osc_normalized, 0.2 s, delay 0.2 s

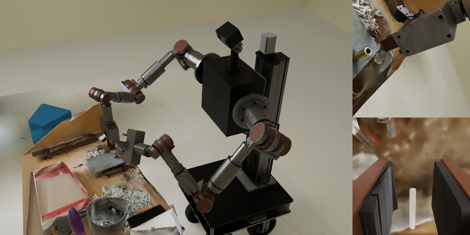R 660 -155 20, -1 0 -100, 17 -99 0, 19. L 636 46 172, 19 -89 -42, -38 -46 80, 71. Base. Camera 952 1462 1295, -31 -77 -56, -93 37 0

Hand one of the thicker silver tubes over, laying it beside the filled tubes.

[-0.005, 0.001, 0.106, 0.006, -0.034, 0.012, 0.14, 0.000, 0.000, 0.000, 0.000, 0.000, 0.000, -1.00, 0.000, 0.000, 0.000]
